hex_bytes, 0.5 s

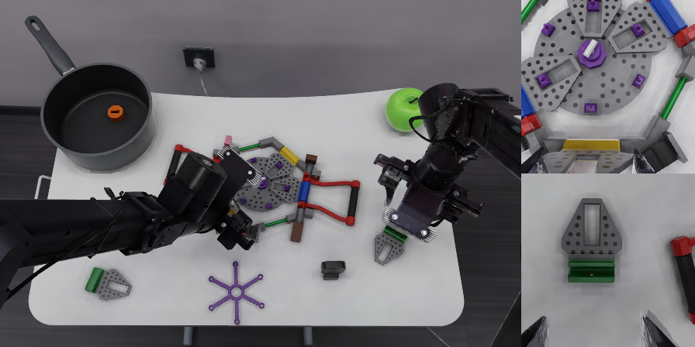R 256 772 297, -12 98 -17, -85 -1 52, 59. L -40 789 305, 38 83 41, 73 0 -69, 51. Camera 841, 1 91 42, 100 -2 0

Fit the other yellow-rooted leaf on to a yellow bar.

8177CA82B8008388235368028038027FB8087FDDFF
